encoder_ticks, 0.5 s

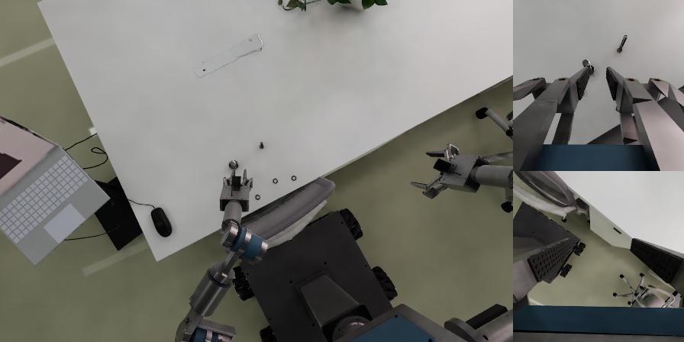R joints 144 -46 -94 -117 71 140 2, 347 -414 231, 25 3 -97, 57 -81 12, 93. L joints -123 -91 146 -90 -11 80 -30, 608 75 111, 47 -26 -84, -49 -87 0, 30. Camera 440 86 1205, 13 -6 -99, -46 -89 -1
3682,1519,975,713,2851,3643,2071,93,650,1012,3707,1023,1926,2960,1709,30

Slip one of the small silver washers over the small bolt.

3682,1519,975,713,2851,3643,2071,93,643,904,3762,1082,1896,3032,1739,27
